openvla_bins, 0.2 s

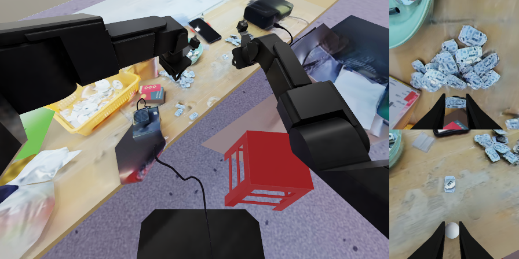R 160 -261 664, -25 -11 96, 92 -33 20, 18. L -73 -192 616, -9 38 92, 69 69 -21, 26. Base. Camera 479, 0 -49 -87

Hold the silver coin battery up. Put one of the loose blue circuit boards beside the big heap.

130 133 135 126 128 129 0 127 133 135 126 126 129 51 128 128 128
